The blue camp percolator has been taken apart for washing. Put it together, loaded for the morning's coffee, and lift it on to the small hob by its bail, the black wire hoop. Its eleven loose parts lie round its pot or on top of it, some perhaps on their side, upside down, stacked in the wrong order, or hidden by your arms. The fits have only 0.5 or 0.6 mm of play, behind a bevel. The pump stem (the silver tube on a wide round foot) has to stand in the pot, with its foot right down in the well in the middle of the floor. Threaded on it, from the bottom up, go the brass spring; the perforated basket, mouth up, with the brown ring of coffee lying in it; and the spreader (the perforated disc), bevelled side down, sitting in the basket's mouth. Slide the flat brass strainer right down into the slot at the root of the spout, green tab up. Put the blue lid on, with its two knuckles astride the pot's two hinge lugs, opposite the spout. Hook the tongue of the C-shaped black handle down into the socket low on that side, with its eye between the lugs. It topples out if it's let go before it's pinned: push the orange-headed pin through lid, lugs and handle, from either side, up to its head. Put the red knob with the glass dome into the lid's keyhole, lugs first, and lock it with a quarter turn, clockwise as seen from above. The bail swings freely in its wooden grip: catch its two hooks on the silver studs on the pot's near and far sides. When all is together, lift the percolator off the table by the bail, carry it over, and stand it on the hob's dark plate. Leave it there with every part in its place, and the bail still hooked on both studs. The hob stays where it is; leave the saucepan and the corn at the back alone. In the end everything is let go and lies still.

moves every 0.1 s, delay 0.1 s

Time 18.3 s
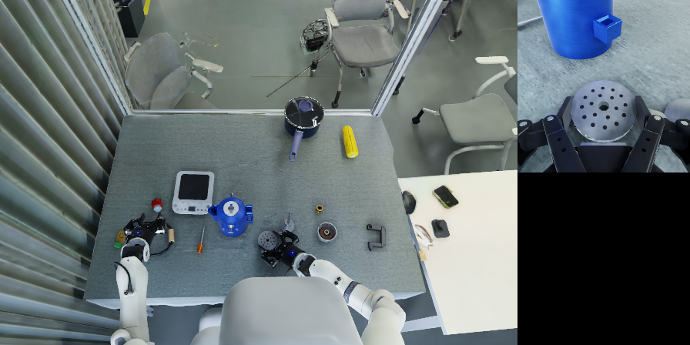C561 R516797344438551560570500572073e590733271 L414783362500557582400500500057e428740253

R500500499500500500514
R500500499500500500509
R500500499500500499506
hold
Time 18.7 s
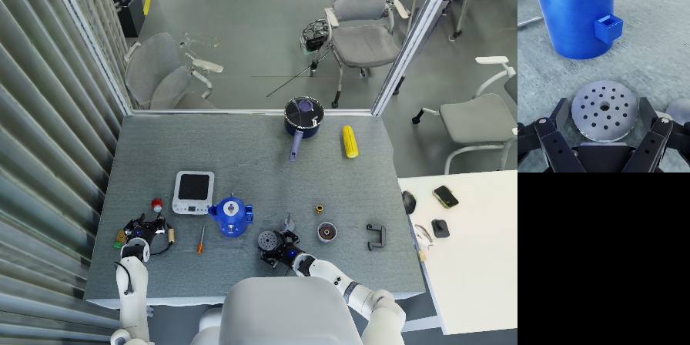C561 R515797344438551560570500572083e590733271 L414783362500557582400500500057e428740253

hold
hold
R505497496
R509494492
R516490487
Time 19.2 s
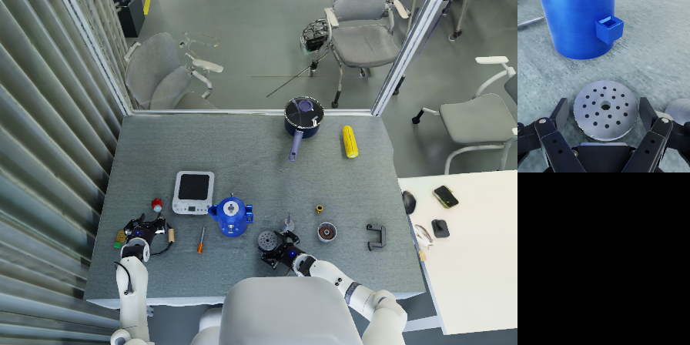C561 R517795342438551560569500572083e595732269 L414783362500557582400500500057e428740253

R521486483
R529486489499504499460
R535487497498506499460
R530490501498505499472
